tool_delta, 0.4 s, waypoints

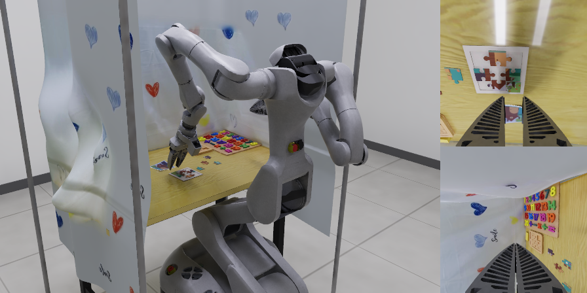R 151 553 2014, -59 37 72, 21 93 -30, 0. L -205 770 1867, -32 89 34, -72 1 -69, 35. Camera 810, 0 34 94, 100 0 0

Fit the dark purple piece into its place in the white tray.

R500500500500500500500 L460353527505494514502
